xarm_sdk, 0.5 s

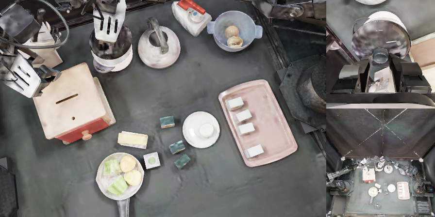R 295 30 119, 12 30 -95, -93 36 0, 27. L 212 171 183, 28 -46 -84, 86 52 0, 46. Camera -94 -8 709, 25 -6 -97, -30 -95 -2
right.set_servo_cartesian([295.1, 29.8, 118.8, -179.8, 18.8, -110.8])
right.set_gripper_position(363)
left.set_servo_cartesian([212.3, 170.5, 183.0, -179.9, 32.7, 121.3])
left.set_gripper_position(616)

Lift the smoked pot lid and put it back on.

right.set_servo_cartesian([291.0, 31.5, 105.3, -179.6, 18.9, -110.2])
right.set_gripper_position(218)
left.set_servo_cartesian([214.8, 171.6, 182.0, -179.8, 32.6, 121.7])
left.set_gripper_position(630)
